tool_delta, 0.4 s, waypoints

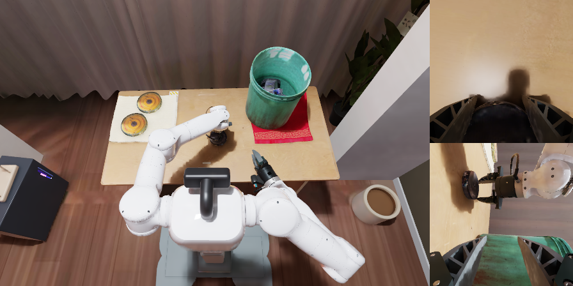R 163 1101 533, -42 10 90, -5 -100 8, 40. L -11 1222 739, -6 94 32, 99 1 17, 56. Camera 1238, -2 88 47, 100 2 0

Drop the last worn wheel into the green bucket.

R525479486497506501499 L457502485499498499501
